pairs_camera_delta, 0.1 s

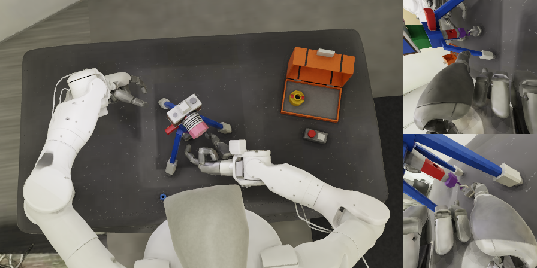R -10 20 1492, -52 -77 38, 84 -54 6, 55, tips -53 -65 199, -51 -129 198, -23 -77 97, -4 -81 91, 15 -88 82. L -179 -106 1462, 62 52 60, -19 -64 75, 58, tips -50 65 200, -50 135 199, -21 75 100, -1 76 94, 18 83 84. Camera 1538, 0 -24 -97

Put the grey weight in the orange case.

R: position x=-4 y=+0 z=+9 rotation rx=-1.5 ry=-0.4 rz=+0.1 grip=+2 thumb thumb_x=+0 thumb_y=+0 thumb_z=+0 index index_x=+0 index_y=+0 index_z=+0 | L: position x=+0 y=+0 z=+0 grip=-1 thumb thumb_x=+0 thumb_y=+0 thumb_z=+0 index index_x=+0 index_y=+0 index_z=+0
